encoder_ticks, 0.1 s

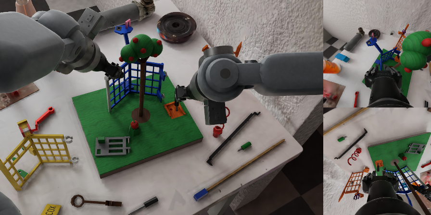R joints 4 51 -62 104 -51 5 -72, 539 -136 109, 50 -4 -87, 19 98 6, 28. L joints 142 68 -69 -72 -104 19 20, 640 15 159, 29 -49 -82, -85 -52 1, 24. Camera 66 184 845, 51 -28 -81, -38 -92 8
2090,2633,1341,3234,1469,2107,1227,28,3660,2826,1259,1227,868,2267,2281,24

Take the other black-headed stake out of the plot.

2080,2644,1334,3200,1456,2110,1253,29,3660,2826,1259,1227,868,2267,2281,25
